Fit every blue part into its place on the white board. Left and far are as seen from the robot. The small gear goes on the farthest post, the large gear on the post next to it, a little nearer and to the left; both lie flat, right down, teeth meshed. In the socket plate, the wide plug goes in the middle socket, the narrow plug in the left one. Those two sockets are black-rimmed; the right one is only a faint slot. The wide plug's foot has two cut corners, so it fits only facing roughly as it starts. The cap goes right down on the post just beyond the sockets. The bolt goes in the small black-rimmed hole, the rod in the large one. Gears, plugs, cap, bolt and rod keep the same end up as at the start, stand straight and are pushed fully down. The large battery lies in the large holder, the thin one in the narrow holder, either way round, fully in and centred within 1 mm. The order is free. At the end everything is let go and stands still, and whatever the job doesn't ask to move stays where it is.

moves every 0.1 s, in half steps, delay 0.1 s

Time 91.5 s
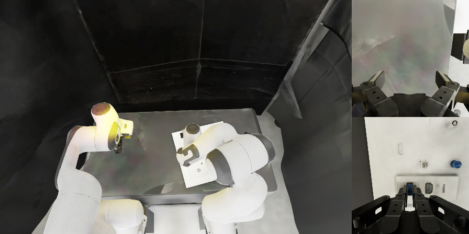C559 R517797359499600499597501525009e548644298 L427729347498600501503501400085e433648228

R498496500
hold
hold
hold
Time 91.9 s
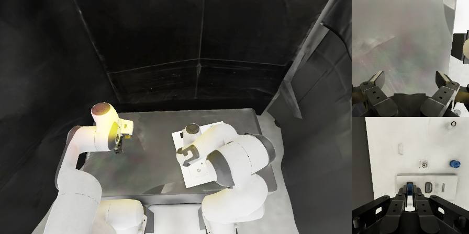C559 R517796359499600500597501525009e548644297 L427729347498600501503501400085e433648228

R498502500
R498506500
R498506500
R498506500
R498506500
R498506500
R498506500
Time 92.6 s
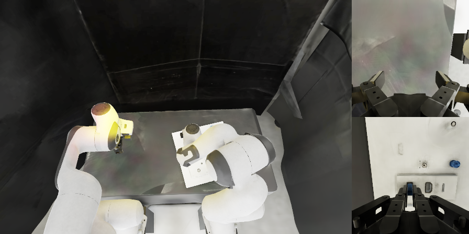C559 R517796359500600500597501525009e548644297 L427729347498600501503501400085e433648228

R498506500
R498506500
R498506500
R498506500
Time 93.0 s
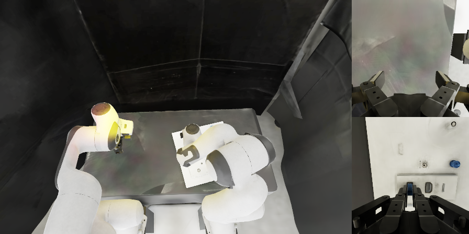C559 R517796359500600500597500525009e548644297 L427729347498600501503501400085e433648228

R498506500
R500506500
R500506500
R500506500
R500504500
